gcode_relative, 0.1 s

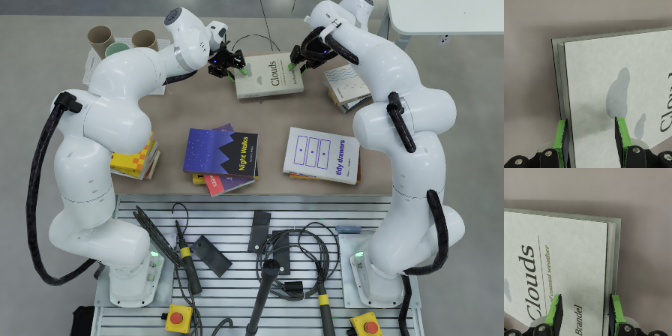R 657 -143 68, -6 52 -85, 11 -85 -52, 47. L 630 67 70, 6 -52 -85, 11 -84 52, 46. Camera -215 16 1171, 40 0 -92, 0 -100 0

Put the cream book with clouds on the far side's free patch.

T1 G91 G1 X5.0 Y2.6 Z-5.7 A0.1 B0.2 C0.3 S46.0
T2 G91 G1 X4.7 Y3.0 Z-5.6
